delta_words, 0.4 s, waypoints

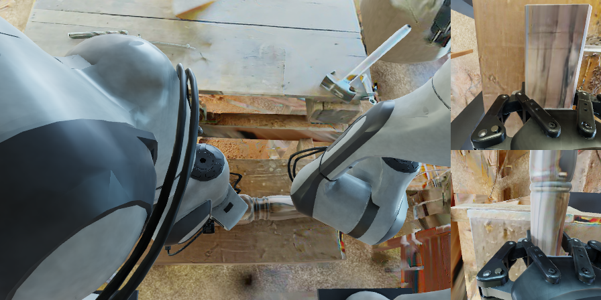R 282 810 200, -1 100 0, 6 0 -100, 52. L -37 808 182, -2 100 -1, -6 1 100, 68. Camera 840, 1 92 40, 100 -1 0

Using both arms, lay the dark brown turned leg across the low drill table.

R left 1 down 1 near 1 tipaway 0 close 40 L left 1 up 4 near 1 tipaway 0 close 41
